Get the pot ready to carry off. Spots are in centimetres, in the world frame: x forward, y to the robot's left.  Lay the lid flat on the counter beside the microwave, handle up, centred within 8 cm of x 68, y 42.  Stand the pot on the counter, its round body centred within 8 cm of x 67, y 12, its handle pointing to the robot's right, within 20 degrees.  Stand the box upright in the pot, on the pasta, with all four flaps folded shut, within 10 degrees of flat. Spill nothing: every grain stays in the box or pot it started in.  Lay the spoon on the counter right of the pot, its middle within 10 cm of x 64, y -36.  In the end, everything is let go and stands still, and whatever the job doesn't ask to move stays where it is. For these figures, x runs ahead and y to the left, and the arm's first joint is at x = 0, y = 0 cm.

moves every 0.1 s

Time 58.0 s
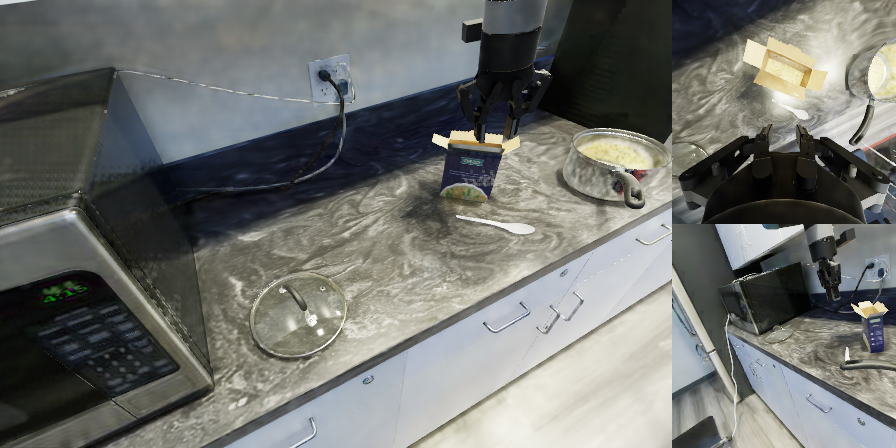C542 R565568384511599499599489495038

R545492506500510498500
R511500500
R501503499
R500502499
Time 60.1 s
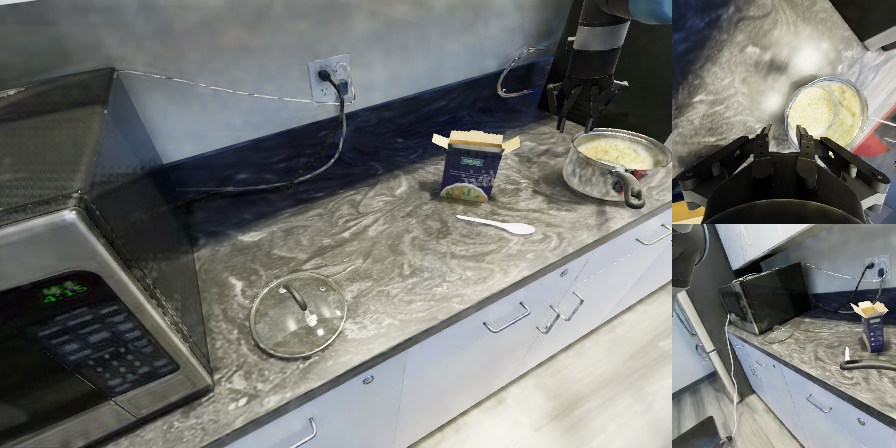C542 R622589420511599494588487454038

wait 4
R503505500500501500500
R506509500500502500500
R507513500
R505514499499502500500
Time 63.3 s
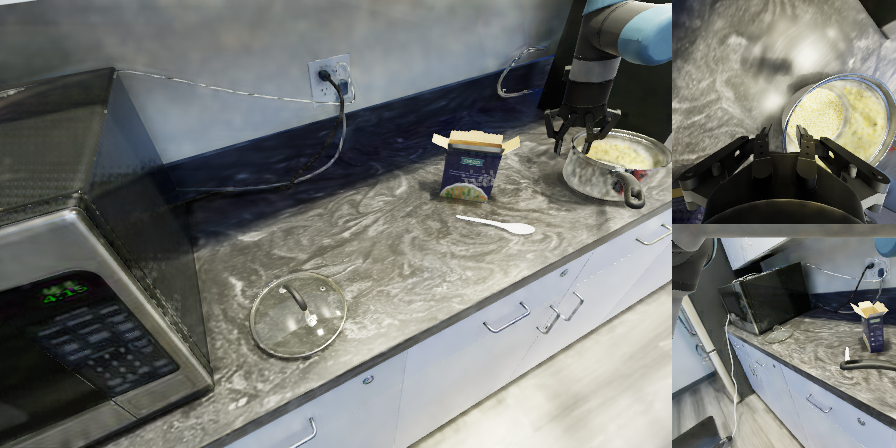C542 R626603420511599493587487452038

R500504499
R500503499
hold
hold
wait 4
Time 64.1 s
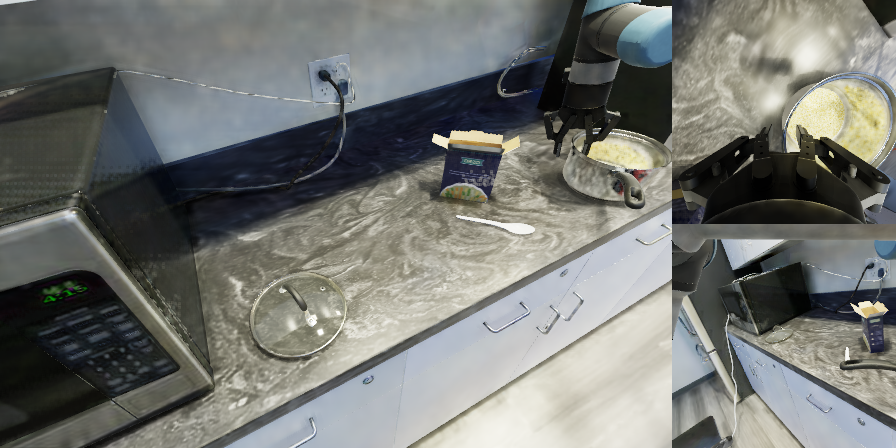C542 R626604420511599493587487452038

R500500500500500500462
R500500500500500500462
R500500500500500500463
R500500500500500500479
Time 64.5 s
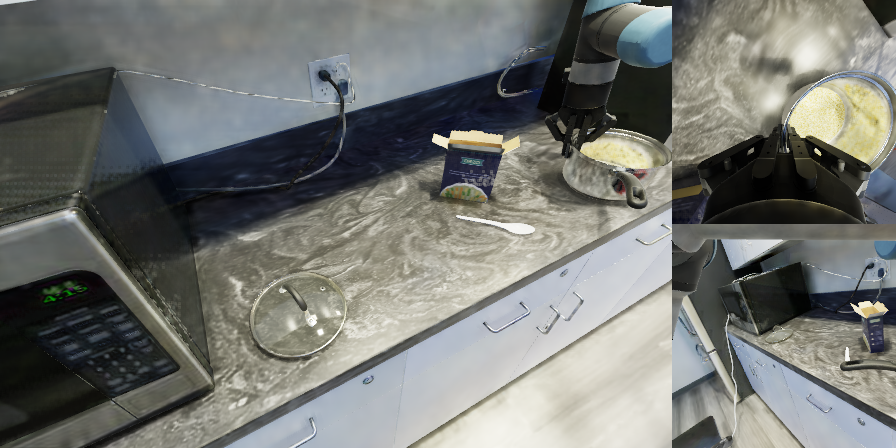C542 R626604420511599493587487452007

R500500500500500500493
R500500500500500500493
R500500500500500500493
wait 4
R500494500
R500488500
R500483500
R500479501
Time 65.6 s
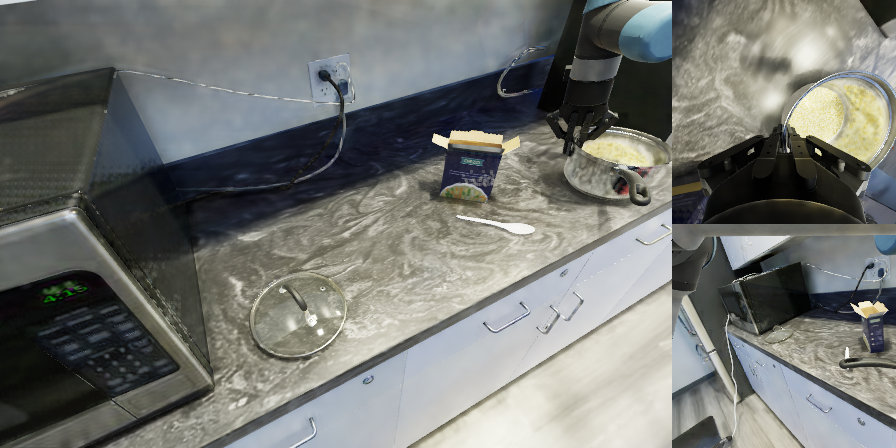C542 R626602419511599492587486452007

R500477502
R500481502
R500486502
R500490502
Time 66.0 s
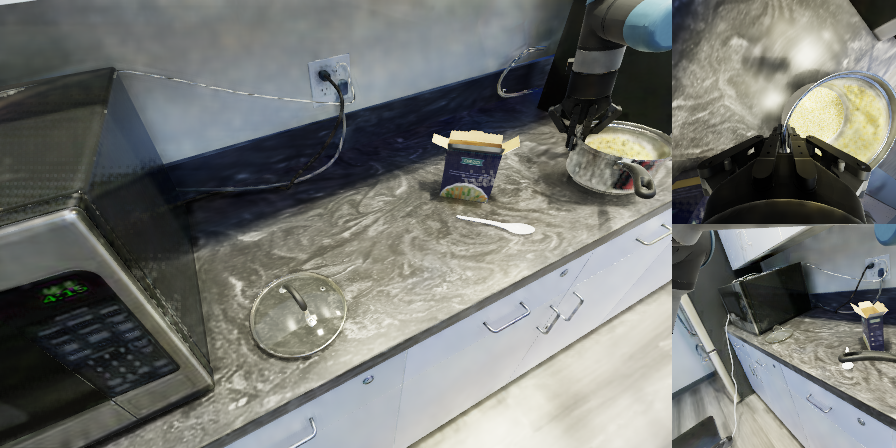C542 R626599419511599492587486452007

R500491502
R500491502
R500491501
R500494501
R500496501
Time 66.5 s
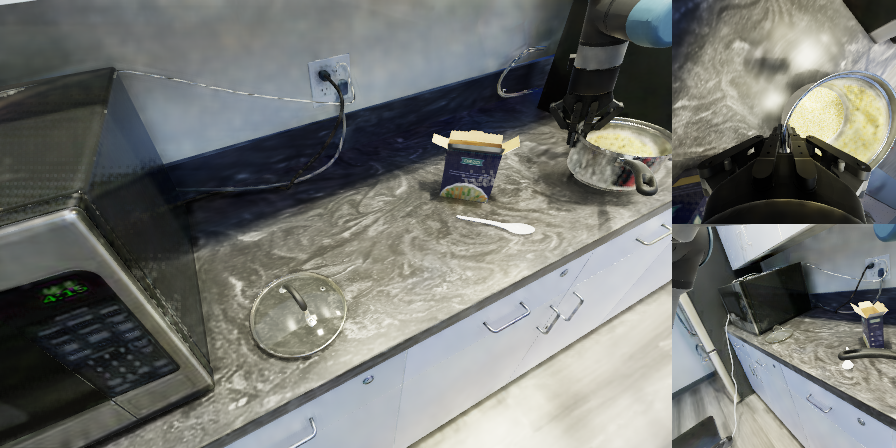C542 R626597420511599493587487452007

hold
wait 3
R498500498
R494498494500496500493
R487495488501490500493
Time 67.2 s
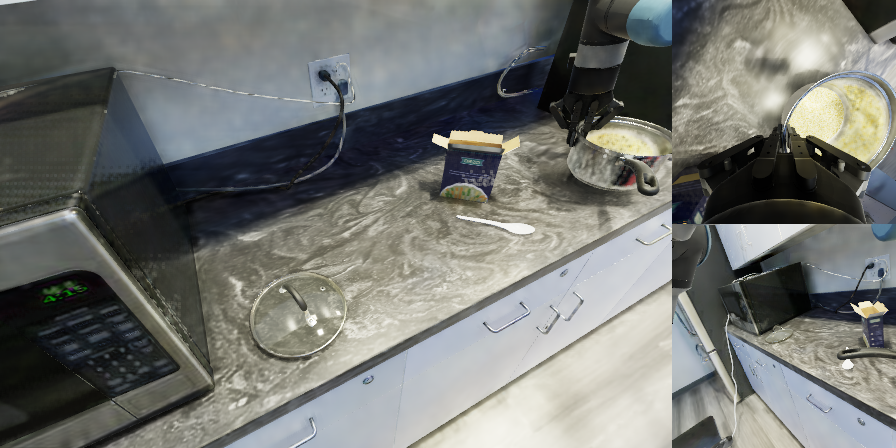C542 R625596419511599494588487454007

R479492482501484501493
R472490476500479501493
R467489470500476501493
R464488463500472501493
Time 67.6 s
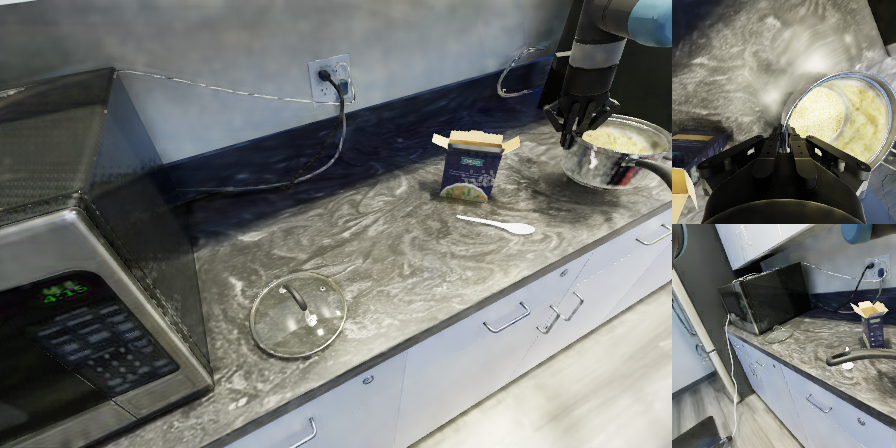C542 R617593411511599496596488474007

R462489457500469501493
R461489452500466501493
R460491448500465501493
R462492445501464501493
